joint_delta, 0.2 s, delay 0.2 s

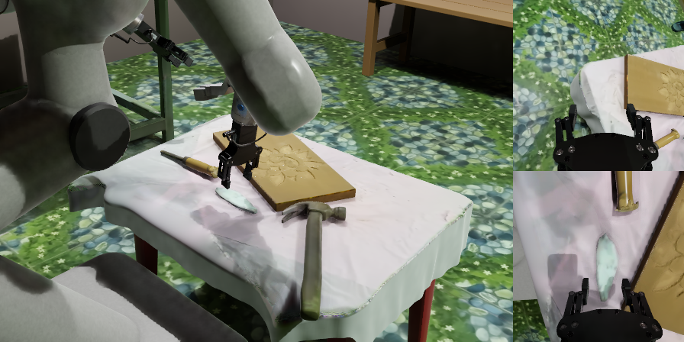R joints 23 20 -62 -81 -27 47 57, 313 -42 61, 0 19 -98, 100 -6 -1, 47. L joints -4 34 0 -75 -26 40 -35, 484 342 161, 61 -40 -69, -24 -92 31, 69. Camera -418 -835 657, 62 62 -48, 71 -70 1

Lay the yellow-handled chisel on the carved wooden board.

R526413495583503456488501
